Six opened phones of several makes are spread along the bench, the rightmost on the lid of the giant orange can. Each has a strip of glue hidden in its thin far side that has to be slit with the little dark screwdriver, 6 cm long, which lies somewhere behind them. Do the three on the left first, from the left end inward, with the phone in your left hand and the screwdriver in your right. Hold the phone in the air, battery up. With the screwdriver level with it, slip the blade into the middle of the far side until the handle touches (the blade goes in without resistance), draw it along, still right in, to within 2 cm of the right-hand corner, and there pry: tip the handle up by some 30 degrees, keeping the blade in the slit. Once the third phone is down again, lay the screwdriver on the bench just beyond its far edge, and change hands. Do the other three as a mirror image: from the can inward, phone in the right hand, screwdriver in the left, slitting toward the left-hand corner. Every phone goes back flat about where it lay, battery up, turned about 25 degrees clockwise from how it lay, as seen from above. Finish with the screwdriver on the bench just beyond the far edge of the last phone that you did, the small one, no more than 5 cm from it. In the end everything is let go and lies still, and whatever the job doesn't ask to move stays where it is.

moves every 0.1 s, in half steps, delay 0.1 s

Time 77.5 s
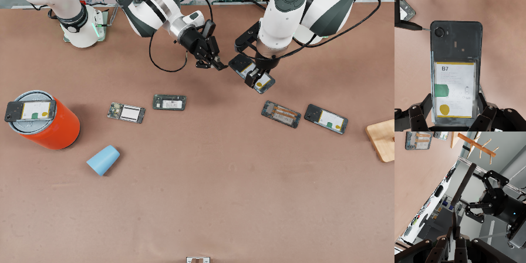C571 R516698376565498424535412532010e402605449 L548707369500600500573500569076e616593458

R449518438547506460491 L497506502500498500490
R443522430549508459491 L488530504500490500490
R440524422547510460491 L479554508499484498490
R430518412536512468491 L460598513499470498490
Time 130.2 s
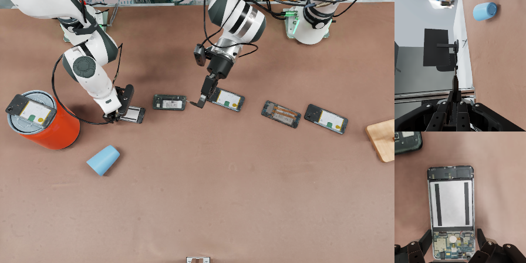C571 R410763364500600500479500402075e373605422 L497704343455523414509597521010e594602439

R498500501500500500473
R500500500500500500473
R500500500500500500473
hold
R500498500
R501486502
R501476502
R512450506500490500490 L498500501
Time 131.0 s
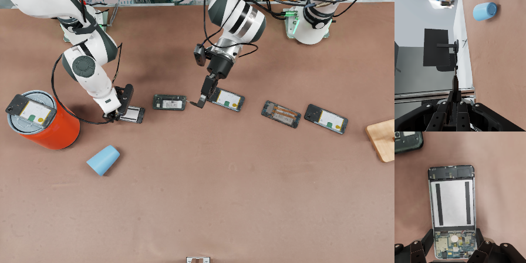C571 R410762364500600500479500402072e372604423 L497704343455523414509597521010e594602439

R523428511501482502490
R547402523503464500490 L486500518500502500491
R564384532501450502490 L474502532500506500491
R584372543501434502490 L451502558498512501491
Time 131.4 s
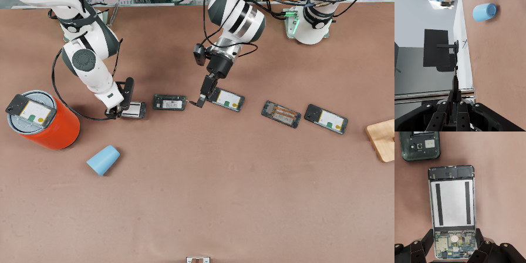C571 R414753365500600500493500400072e372600430 L496704344454523414509597521010e594602439

R596368546500424500490 L434502579498516501491
R605366547502418499490 L426500592498518501491
R613366546502416499490 L426500595497518500491
R621364545503416498490 L437498586497516500491
